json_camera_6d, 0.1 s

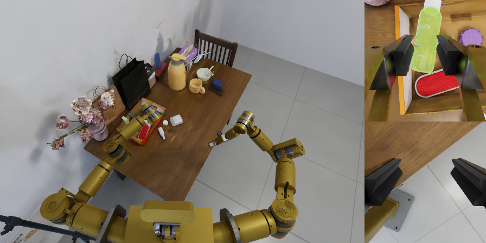R 214 149 1340, -18 31 93, 92 -29 27, 64. L -352 16 1413, -43 26 87, 54 -70 47, 30. Camera 1334, 1 -55 -83
{"right": {"position": [0.214, 0.149, 1.340], "rotation": [-0.355, -0.906, 0.230, 0.918, -0.291, 0.271], "gripper": 0.064}, "left": {"position": [-0.352, 0.016, 1.413], "rotation": [-0.726, -0.669, -0.161, 0.539, -0.698, 0.471], "gripper": 0.030}}

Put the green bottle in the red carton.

{"right": {"position": [0.214, 0.149, 1.340], "rotation": [-0.355, -0.906, 0.230, 0.918, -0.291, 0.271], "gripper": 0.064}, "left": {"position": [-0.353, 0.016, 1.413], "rotation": [-0.727, -0.668, -0.163, 0.537, -0.699, 0.472], "gripper": 0.020}}
